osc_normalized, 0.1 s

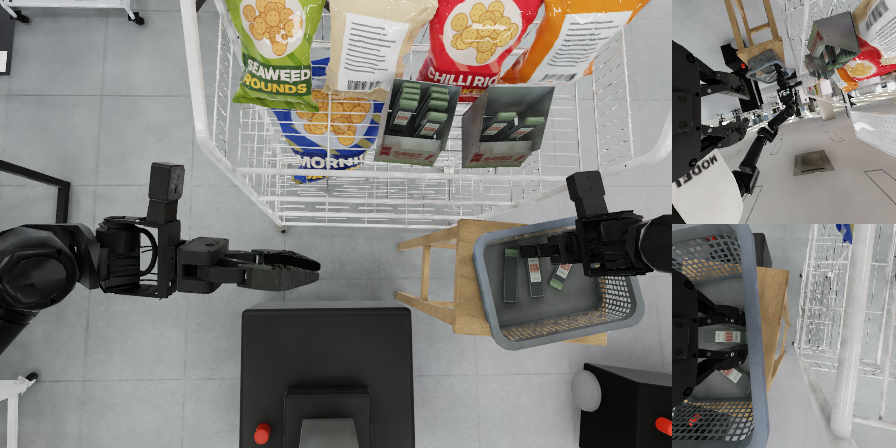R 321 -443 -110, 0 0 -100, 7 -100 0, 29. L 293 22 194, -9 -100 1, -28 4 96, 43. Camera 300 6 697, 11 -3 -99, -2 -100 3

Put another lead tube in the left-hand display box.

[-0.005, 0.004, -0.006, 0.001, 0.000, -0.008, 0.58, 0.000, 0.000, 0.000, 0.000, 0.000, 0.000, 0.07]
